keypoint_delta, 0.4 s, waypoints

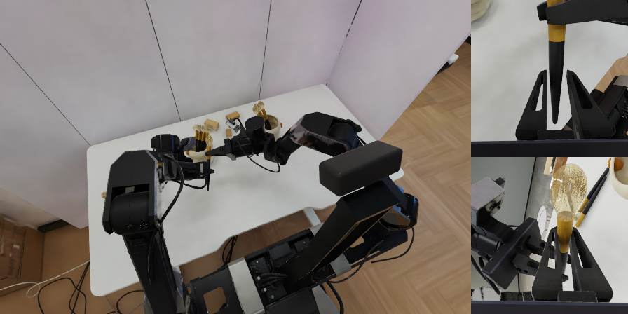R -86 641 440, -98 21 -6, 18 92 36, 13. L -88 664 383, 58 71 40, 81 -54 -22, 23. Camera 802, 0 83 55, 100 0 0

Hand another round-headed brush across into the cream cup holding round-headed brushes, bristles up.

R500500500503512504498489495 L495494497503497498496502500
